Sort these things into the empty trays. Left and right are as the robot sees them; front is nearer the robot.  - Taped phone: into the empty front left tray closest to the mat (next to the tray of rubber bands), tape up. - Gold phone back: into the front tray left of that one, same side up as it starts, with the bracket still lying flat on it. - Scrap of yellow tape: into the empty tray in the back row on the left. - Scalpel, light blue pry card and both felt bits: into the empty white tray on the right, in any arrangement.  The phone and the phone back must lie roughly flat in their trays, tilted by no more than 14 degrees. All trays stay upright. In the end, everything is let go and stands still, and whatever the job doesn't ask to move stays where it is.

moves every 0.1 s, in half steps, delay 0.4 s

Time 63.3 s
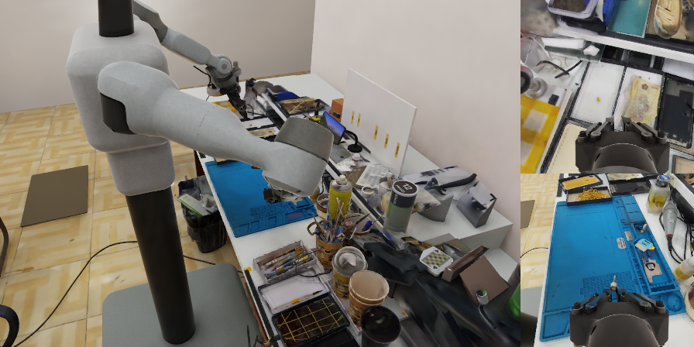C535 R508698487491579560599500515011e512581373 L485698641532592525558502418015e388578604

R499498425
R501498425500506500500
R501498425500506500500
R501500425
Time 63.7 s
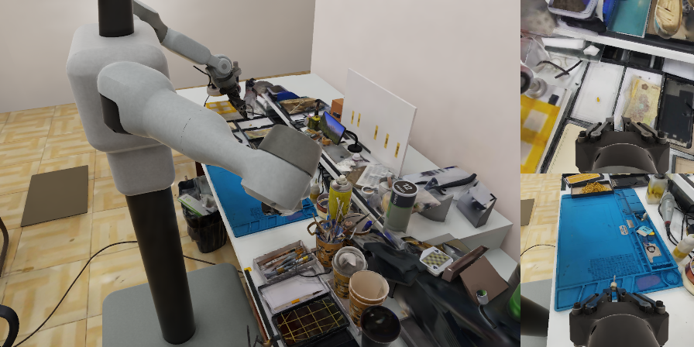C535 R506698472491579561599500514011e504578361 L485698641532592525558502418015e388578604

R507500426498504498500
R511500427
R514500429500506498500
R523502427500506498500
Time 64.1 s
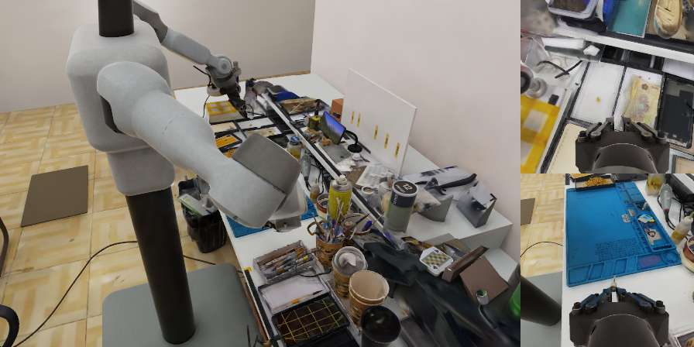C535 R505698458492579561599501513011e494576351 L485698641532592525558502418015e388578604

R527506424
R533506425498506500500
R539506428
R543506430
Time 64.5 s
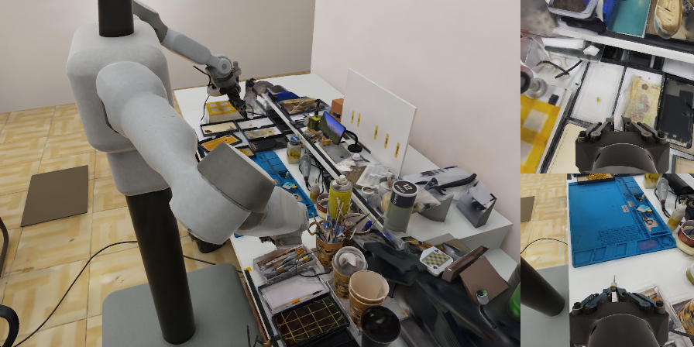C535 R506698444493579561599500511011e484574343 L485698641532592525558502418015e388578604

R544508433499504496500
R546506433499504496500
R544506433500504498500
R548508435
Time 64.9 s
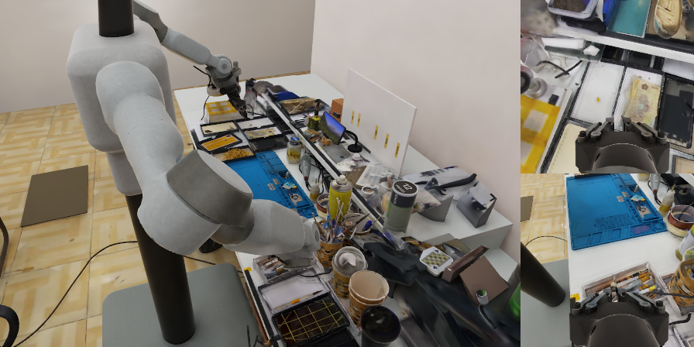C535 R511699430493579561600501509011e477574339 L485698641532592525558502418015e388578604

R532506457
R520518469
R510526475
R509532471498502502500
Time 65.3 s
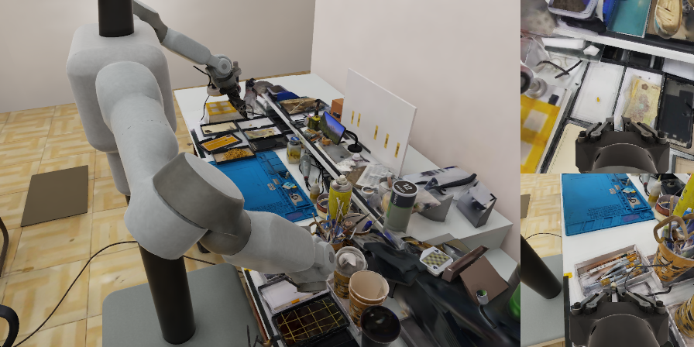C535 R518700418495579562600500508011e474574338 L485698641532592525558502418015e388578604

R505524481
R504522489
R503522496
R500520498
